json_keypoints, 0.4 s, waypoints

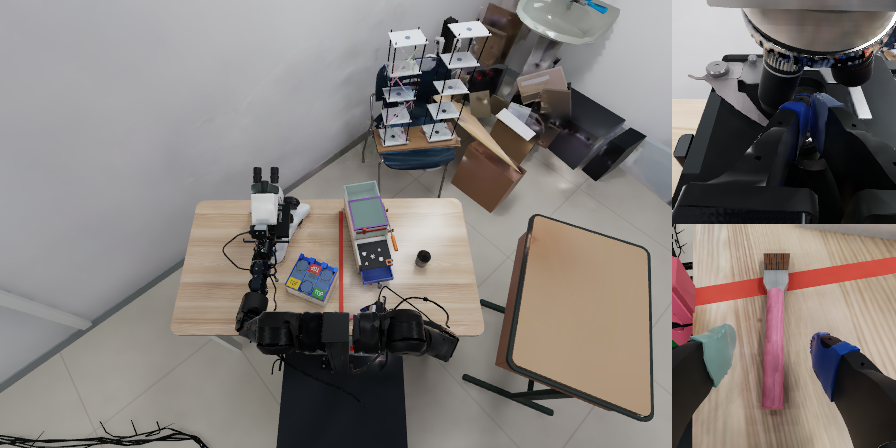R 139 -71 40, 16 87 -47, 98 -18 0, 43. L 453 272 208, 99 -2 -11, -2 -100 1, 0. Camera -167 -11 1354, 47 2 -88, 1 -100 -2
{"right": {"points": [120.0, -175.5, 95.9, 108.0, -65.5, 39.8, 170.3, -77.0, 39.6]}, "left": {"points": [333.4, 274.3, 221.6, 452.5, 262.4, 208.1, 452.8, 282.4, 207.9]}}

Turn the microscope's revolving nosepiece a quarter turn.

{"right": {"points": [119.3, -177.1, 96.4, 108.1, -67.1, 39.8, 171.2, -79.6, 39.5]}, "left": {"points": [334.7, 283.6, 225.5, 454.2, 276.4, 212.5, 453.7, 296.4, 212.6]}}
